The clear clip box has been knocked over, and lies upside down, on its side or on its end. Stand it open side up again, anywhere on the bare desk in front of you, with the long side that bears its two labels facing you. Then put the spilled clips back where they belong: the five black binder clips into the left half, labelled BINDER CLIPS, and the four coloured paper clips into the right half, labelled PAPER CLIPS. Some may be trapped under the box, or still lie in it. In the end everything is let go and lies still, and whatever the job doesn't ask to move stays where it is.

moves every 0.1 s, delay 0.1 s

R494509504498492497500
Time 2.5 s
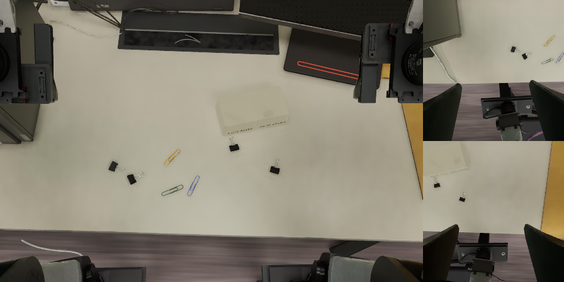C569 R574629321499586551600500501087 L439630318500588548600500500087

R489518508496485495500
R482528514494475491500
R477534517493468489500
R472542520492460486500
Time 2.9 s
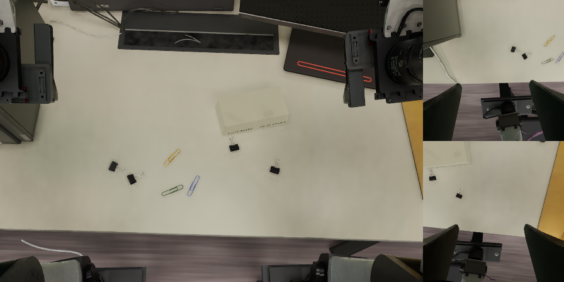C569 R570638325496590544598495520087 L439630318500588548600500500087

R470547522491454485500
R468551524490450483500
R467553525489447482500
R467553525490446482500
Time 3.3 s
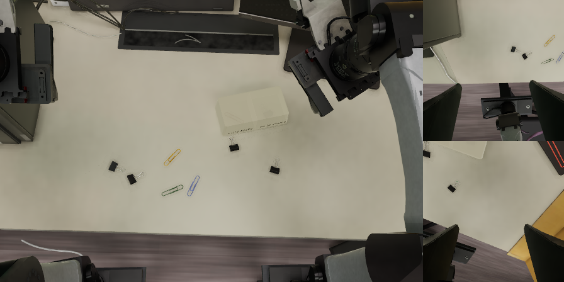C569 R559655332492596527575489565087 L439630318500588548600500500087

R468552526490445482500
R469551526490446483500
R469550527490447484500
R471542527493451486500
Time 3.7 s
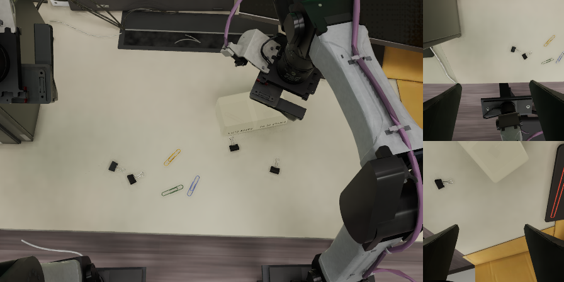C569 R549675339499600505529495596087 L439630318500588548600500500087

R473534529496455489500
R479527526498464492500
R485526524499471494500
R491522517501481496500
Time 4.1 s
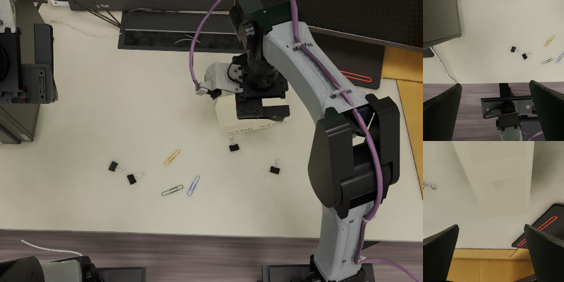C569 R542689344507600497491503600087 L439630318500588548600500500087

R495517513502488498500
R497509506501493499500
R498506501499495499500
R497505501499497500500
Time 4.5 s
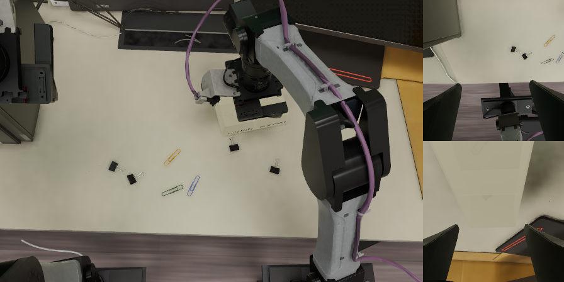C569 R542692348509600500483501598087 L439630318500588548600500500087

R497505500
R497505500
R497505500
R497505500
R497505500
R497505500
R497504500
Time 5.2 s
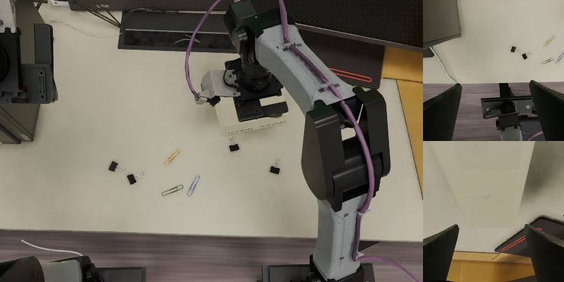C569 R542692348509600500482501598087 L439630318500588548600500500087

R498503500
R497501500
R498500500
R498500500
R498500500
R498500500
R498500500
R498500500
R498500500
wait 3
R499503499500499500500
R499506498500498500500
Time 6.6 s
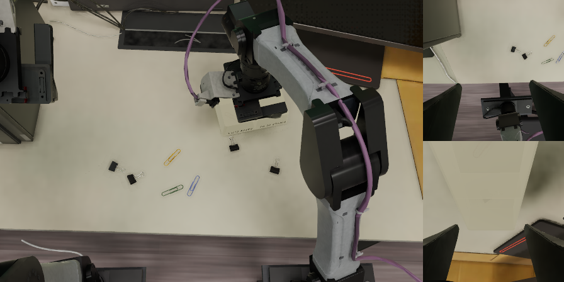C569 R541693348509600500481502598087 L439630318500588548600500500087

R500508496
R500506496500498500500
R501505499
R503504500
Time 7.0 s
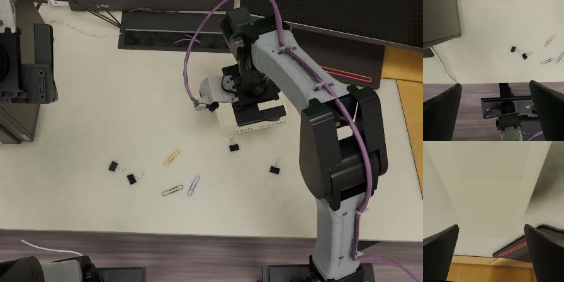C569 R541696347509600500479502598087 L439630318500588548600500500087

R504504500
R505505500
R505503500
R506504501
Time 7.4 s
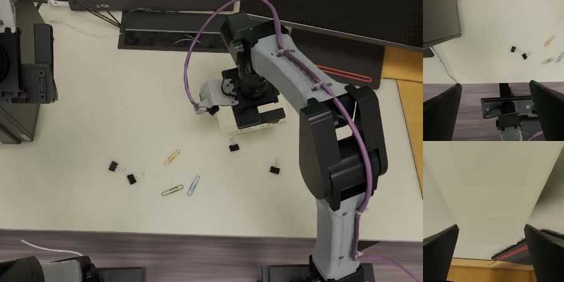C569 R541698347509600500477502597087 L439630318500588548600500500087

R507505501
R508506501
R508506501
R507505501
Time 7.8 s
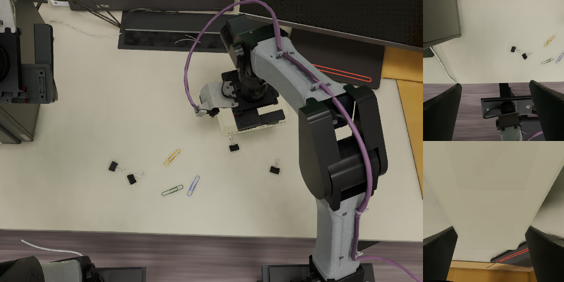C569 R541700347509600501476501597087 L439630318500588548600500500087

R508506501
R509508501
R510509501
R509508500
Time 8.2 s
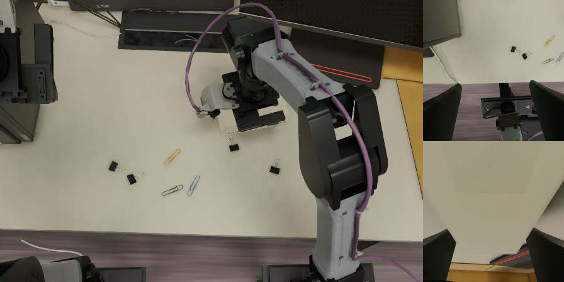C569 R542702348509600501476501597087 L439630318500588548600500500087

R508505500499501499479
R507502500499501499479
R506501501500501500488
R506501501500501500489
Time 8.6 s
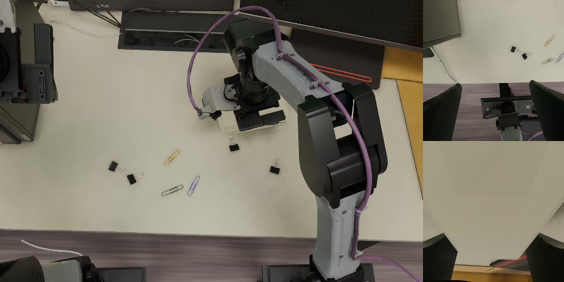C569 R542704347509600501476501597078 L439630318500588548600500500087

R506501501500501500489
R506501501500501500489
R506501500
R506501500
R506501500
R506501500
R506501500
R506501500
R506501500
R506501500
R506492500
R506483500
R504474501500503505490 L508504505500501494493
R500466503501505511490 L515508509499501488493
R492464507504507521490 L526513516499502480486
R485462509507509529490 L534517521499502474489
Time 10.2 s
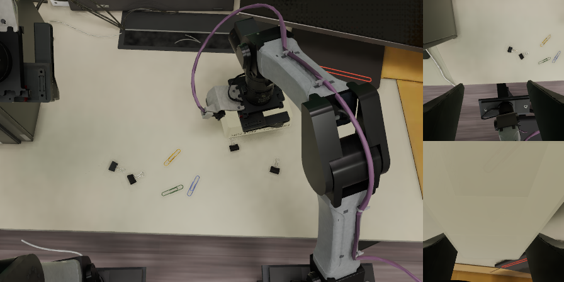C569 R544702345504600495480506598078 L442632320507588547600493498077

R480462507507510534490 L543519525499502467480
R478466502505510536490 L549520527498503461486
R476473496502510537490 L555520528498503457479
R474475495502510538490 L558519528497504454486
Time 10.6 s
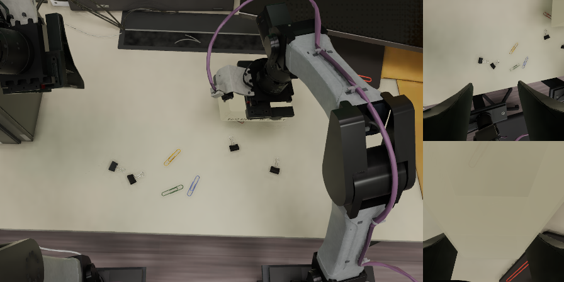C569 R541696348473596503490494599078 L454640329535582545593463495052

R472474495501511538490 L561517526496504453487
R471473494501511539490 L562515525495505452494
R470473495501511539490 L563513522494505451500
R470473493500510539490 L564512520492506450500
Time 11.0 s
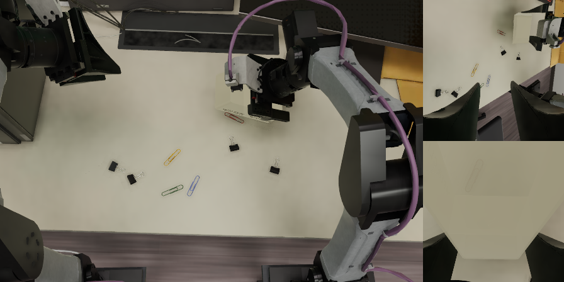C569 R535694349441579516507486599078 L471650343570555545565425490039

R468476491498510540490 L561510515489507451500
R468478489496509540490 L558510510486508451500
R470476488494509540490 L554509503482509456500
R472473488493508539490 L551510496475510461500
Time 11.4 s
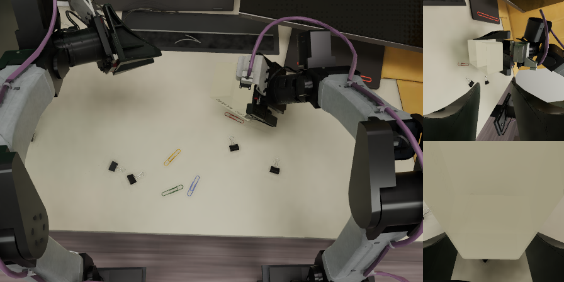C569 R527694351421555527520482596078 L487654353588520543532409476039

R475475485491507537490 L546510492471509471500
R477477483488506535490 L541510491471506480500
R482483482485504530490 L532505493478503488500
R485493482480502525490 L524502497485501494500
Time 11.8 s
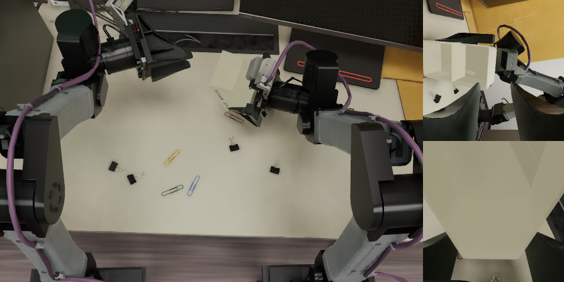C569 R520686352410520538534479592078 L501657351594506532509401491039

R490503484479501518490 L513502501490499497500
R493503488481501514490 L506503502494499498500
R495499492486500509490 L502503502496499499500
R496498494489499506490 L502503502
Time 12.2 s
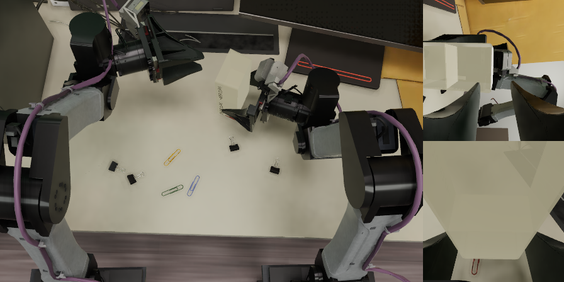C569 R519688350408510539539496592078 L504657351595506532507400498039

R497497496493499504490 L502502501
R497497497496498502490 L502502501
R497497497497498502490 L502502501
R497497497498498501490 L502502501
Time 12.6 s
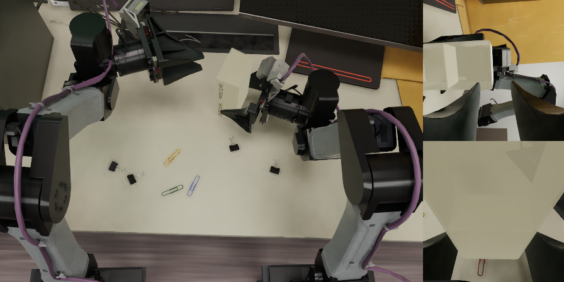C569 R518688349408510539539500592078 L504657351594506532507400498039

R497497497498498501490 L502502501
R498497498 L502502501
R498497498 L502501501
R498496498
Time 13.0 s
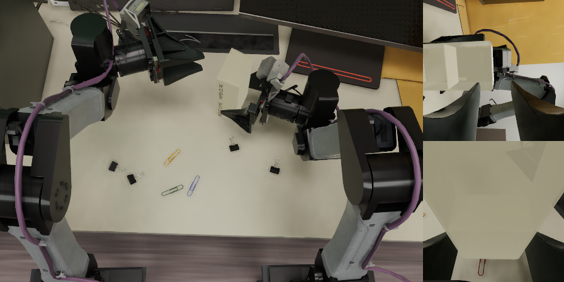C569 R518688349408510538539500592078 L504658351594506532507400500039

R498496498
R498496498
R498496498
R498496498
R498496499
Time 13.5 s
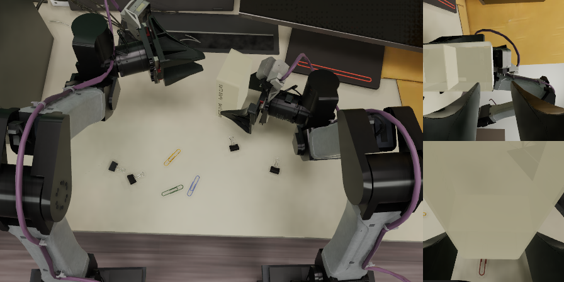C569 R518688349408510538538501592078 L504658351594506532507400500039

R498496499
R498496499
R498496499
R498496499
R498496499
R498496499
R498496500
R499496501
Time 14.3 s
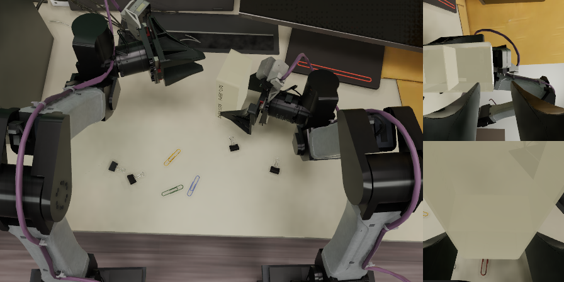C569 R518688348408510537537503593078 L504658351594506532507400500039

R499496501
R500496502
R500496502
R500496502 L506501500
R500496502 L511502500
R500496502 L517503501
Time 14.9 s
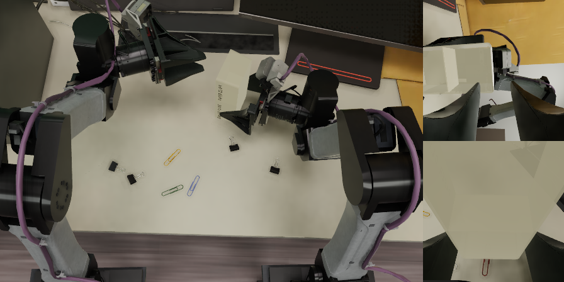C569 R518688348408510537537503593078 L506658351595506532507400500039

R500496502 L518504502499499499500
R500496502 L518503503
R500496502 L518502504
R500496502 L518501504
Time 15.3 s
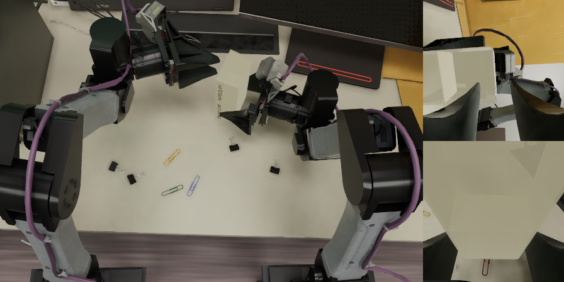C569 R518688348408510537537503593078 L513660350595506531506400501039

R500496502 L518499504
R500496502 L517499505
R500496502 L516499505
R500496502 L510499505501498500461
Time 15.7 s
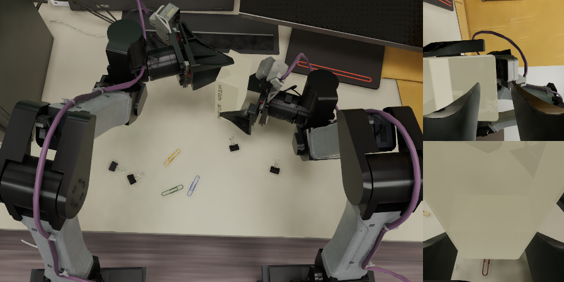C569 R518688348408510537537503593078 L519660350595506531506400501039

R500496502 L504498504501498500461
R500497501 L499497504501498500484
R500497501 L498500503
R500497501 L498500503
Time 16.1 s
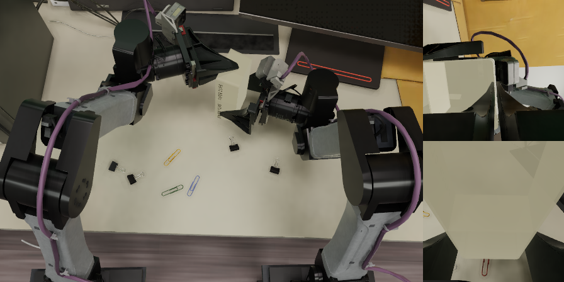C569 R518688348408510537537504593078 L521660350595506531506400501003

R500497501 L498500503
R500497501 L498500503
R500497501 L498500503
R500497501 L499500503
R500497501 L499500503
R500497501 L499500503
R500497501 L499500503
R500497501 L499500503
R500498501 L499500503
R500498501 L499500503
R500498500 L499500503
R500498500 L499500503
R500498500 L499500503
R500498500 L499500502
R500498500 L499500502
R500498500 L499500502
R500498500 L499500502
hold
R500498500501500501514
R500498500501500501510
R499500498499500500508
R500508497496500500500 L501500494499503500498
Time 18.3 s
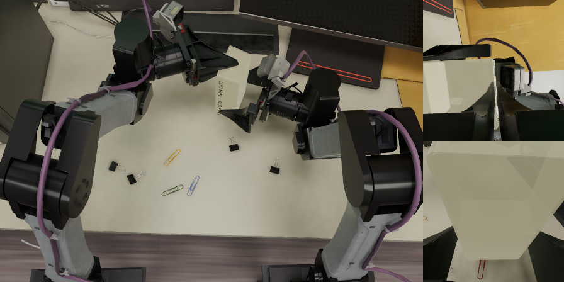C569 R518685349408508538538499593087 L520660352594506535507400500003

R500509496495500500500 L501500493499503500498
R500510496495500500500 L501499493500504499498
R511505492495500499500 L501498493500504499498
R523501488495500499500 L501498493500504499498
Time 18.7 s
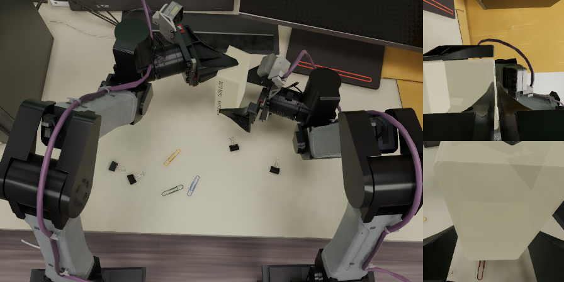C569 R518685349408508538538500593087 L520660352594507535507400501003

R535492482495500499500 L501498493500504499498
R545491477494502498500 L501498493500504499498
R545485474488510493500 L501497491501504504498
R542477475485518489500 L500495489501503508498
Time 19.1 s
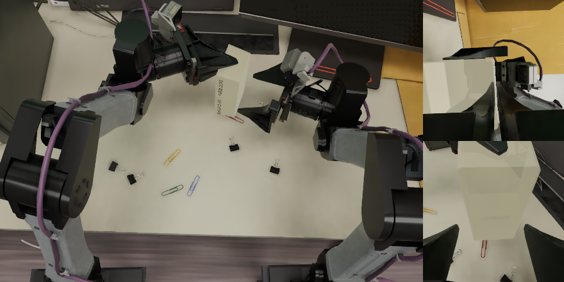C569 R531677344410513541542510590087 L520662353592510537509400504003

R542467481487524484500 L499486489505503514498
R544465490487528480500 L498468490513503517498
R549465498486532477500 L497465492518502523498
R552467500484533476500 L499466492520502526498
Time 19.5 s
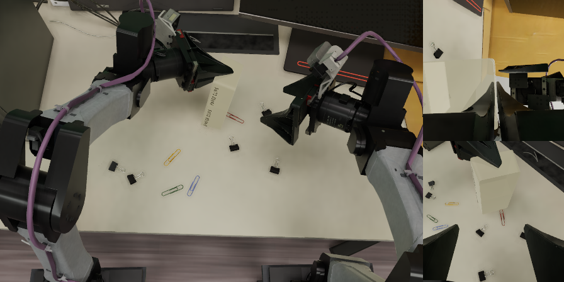C569 R541660333424535555563520575087 L517666351586534537531406514003

R555470498481535476500 L499472494521502529498
R557471497479535476500 L498477497520502531498
R557473495478536477500 L495486500519501532498
R556473495477535478500 L493491502518500532498
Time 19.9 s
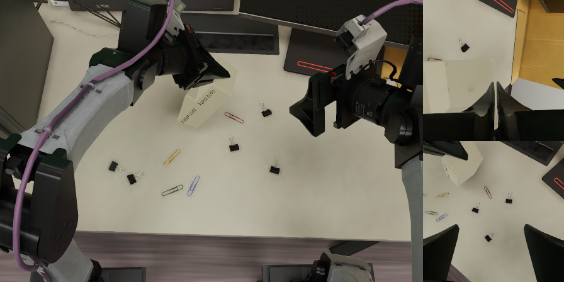C569 R554643327453560565586516548087 L516665348569559541563423505003

R553481497477533481500 L490498503516499532498
R549486498478531483500 L489503503514498532498
R543492498480527485500 L487511504513497532498
R538494498482524487500 L485519505512496533498
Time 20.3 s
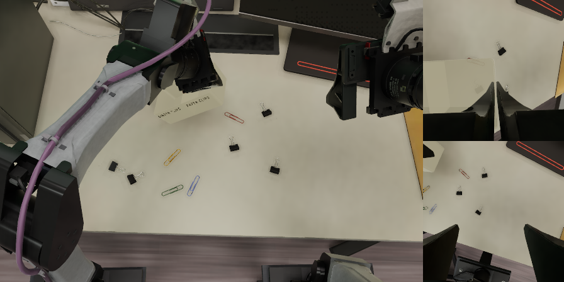C569 R566631322482577561598508519087 L512672347543576549587451498003

R531500500485519489500 L482531506510495533498
R525504501487515491500 L479544505508494535498
R518510502489511494500 L477555502505494533498
R513513503490507496500 L475560498503494532498
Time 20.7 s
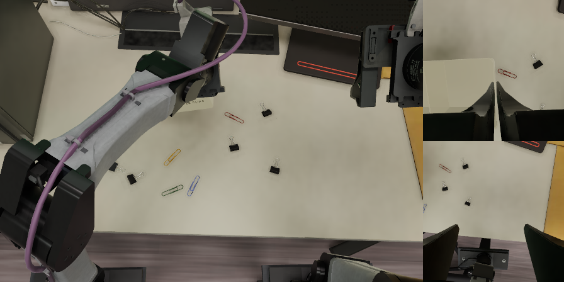C569 R573626321496582558600502505087 L508681349513578561599485498003

R510516503490505497500 L478555497501495524498
R508516503491504498500 L484548497500496516498
R507516503491503498500 L491537496499498508498
R507516503491503498500 L497530494499500504498
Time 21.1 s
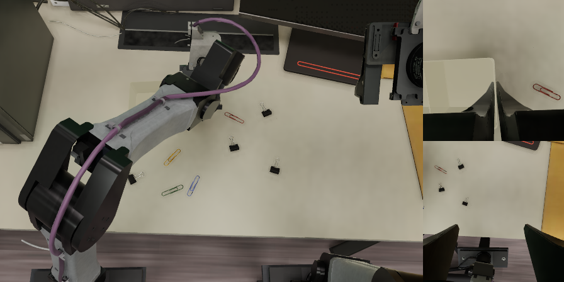C569 R573625321498582557600501503087 L502696350493577564600506504003

R507516503491503498500 L501520493
R507516503491503498500 L503515492497501500498
R506516503491502498500 L503512492497501499498
R506516503491502498500 L504511492497501498498
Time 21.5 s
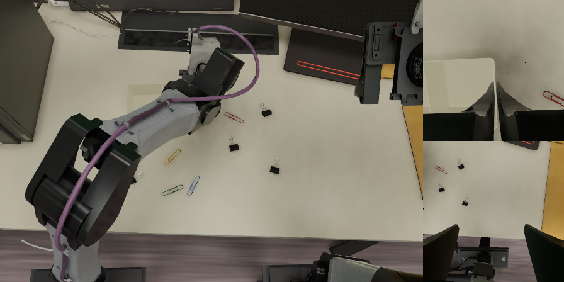C569 R573625321498582557600501503087 L501698351491576565600509504003

R506516503491502498500 L505512492497502498498
R506516503491502498500 L505512492497502498498
R506516503491502499500 L505512492496502498498
R506516503491502499500 L505512491496502498498
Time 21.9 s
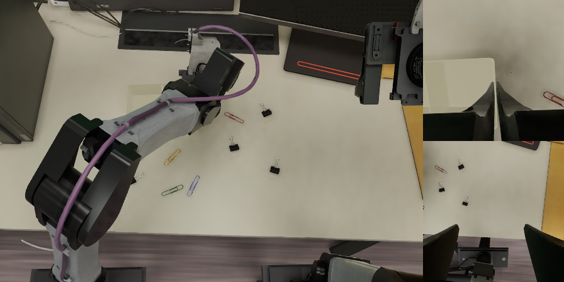C569 R573626321498583556600501503087 L501698351491575565600509504003

R505514503493502499500 L505511492496502498498
R505511502494502498500 L505511492496502498498
R505510501495502498500 L505511492496502498498
R505510501495502499500 L505511492497502498498
R504510501495502499500 L505511492496502498498
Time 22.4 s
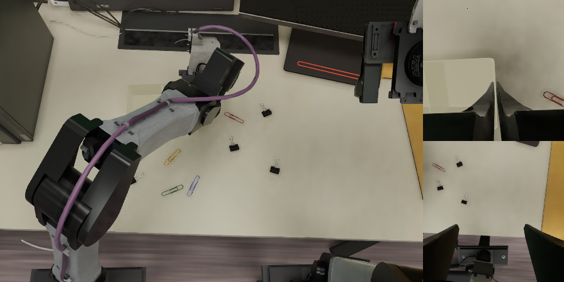C569 R574627321498584555600501502087 L501698351491575565600509504003

R504510501495502499500 L505511492497502498498
R504510501495502499500 L505510493497502498498
R504510501495501499500 L505509493497502498498
R504510501495501499500 L505509493497502498498
R503510501495501499500 L505509493497501498498
R503510501495501499500 L505509493497502498498
R503510501495501499500 L505509494497501498498
R503510501495501500500 L505509494497501498498
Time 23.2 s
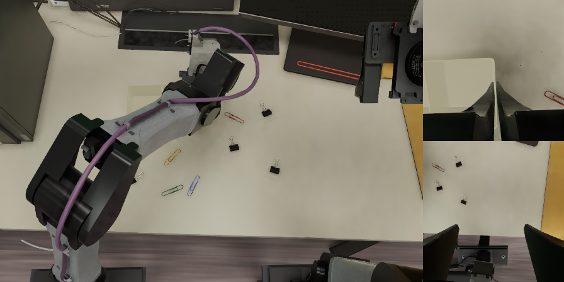C569 R574627321499584554600500502087 L501699350490576565600509504003

R503510501495501500500 L505508494497501498498
R502509501496501500500 L505508494497501498498
R502507500496501500500 L505508494497501498498
R502507499496501500500 L505508494497501498498
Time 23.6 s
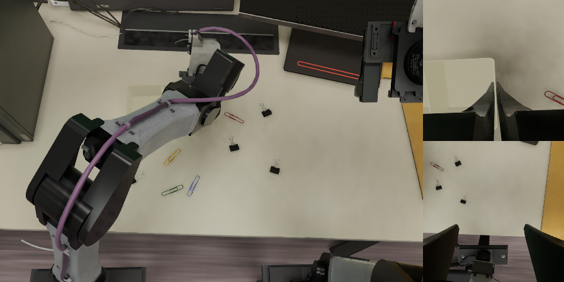C569 R574628322499585553600500502087 L501699350490576565599509504003

R502507500497501500500 L505508494497501498498
R502506500 L505508494497501498498
R502506500497501499500 L505507494497501498498
R502506500497501499500 L504507494498501498498
R502506500 L507508495498501498498
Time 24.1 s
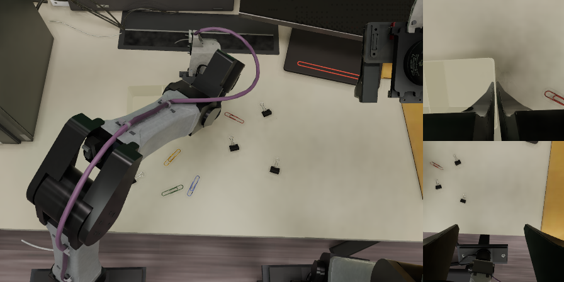C569 R574628321499585553600500501087 L501699350490576565599509504003

R501506500 L510510495498501498498
R501505500 L509510496498501498498
R501505500 L509511496497501498498
R501505500 L509507497497502497536
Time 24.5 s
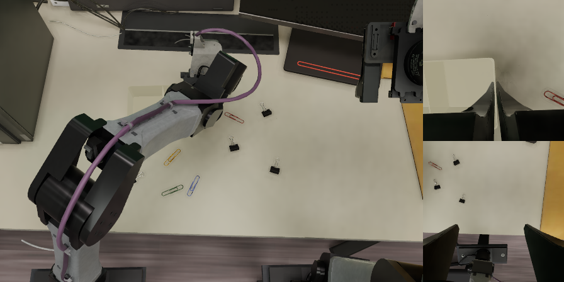C569 R575628321500585552600500501087 L501699350489575565599510505003

R500505500 L509504499497502497536
R500505500 L508493498498501497524
R500505500 L505478501501499497500
R500505500 L507463500503499496500
